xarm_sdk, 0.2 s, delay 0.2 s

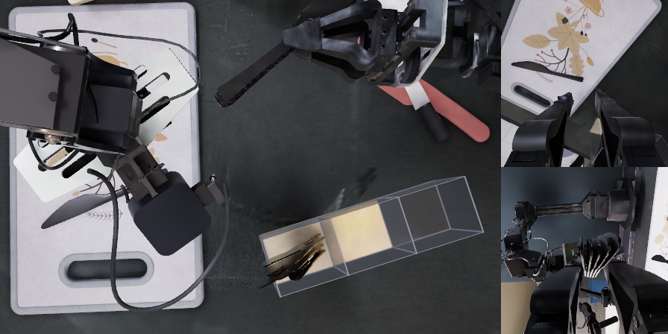R 29 -50 221, 12 99 0, -1 0 -100, 18. L -41 106 156, 1 -2 -100, 61 -79 2, 25. Camera -116 -2 709, 7 -2 -100, 0 -100 2
right.set_servo_cartesian([29.0, -49.8, 221.1, -90.1, 0.7, -6.9])
right.set_gripper_position(235)
left.set_servo_cartesian([-41.0, 106.2, 156.3, 179.0, 0.4, 37.7])
left.set_gripper_position(335)

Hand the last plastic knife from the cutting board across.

right.set_servo_cartesian([28.9, -49.8, 221.0, -90.0, 0.7, -6.9])
right.set_gripper_position(0)
left.set_servo_cartesian([-65.0, 112.5, 114.7, 179.8, -0.1, 18.0])
left.set_gripper_position(337)
